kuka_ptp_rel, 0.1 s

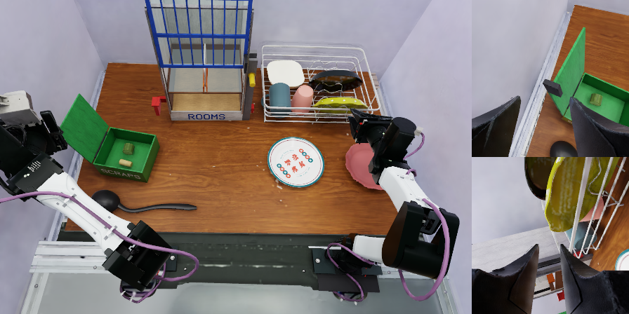R joints -14 74 37 19 -15 86, 404 -326 199, 96 1 -29, -29 0 -96, 24. L joints 56 59 64 -28 35 17, 245 517 289, 89 30 -33, 31 -95 -3, 56. Camera -168 68 934, 49 -3 -87, 1 -100 5

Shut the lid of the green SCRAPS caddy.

R: GRIP(23.8)
L: PTP_REL {A1 -1.15, A2 0.07, A3 -1.22, A4 2.68, A5 -1.74, A6 -0.39}
L: GRIP(56.2)
